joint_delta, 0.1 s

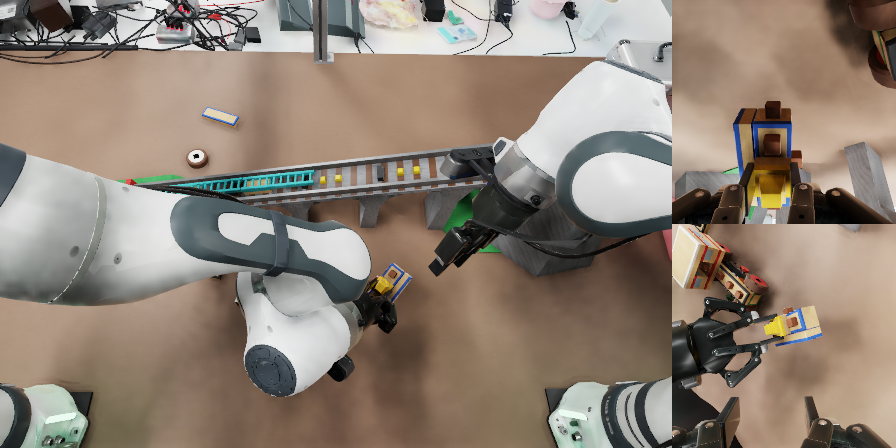R joints 72 -28 -32 -153 19 129 -1, 232 -204 241, -31 38 -87, 44 -76 -48, 56. L joints -58 26 -15 -119 104 156 57, 228 -108 107, 50 -48 -72, 67 75 -3, 31. Camera -1 -5 847, 45 -3 -89, 0 -100 3

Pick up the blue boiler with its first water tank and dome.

R573588434579574442301499 L423426485393679298266469
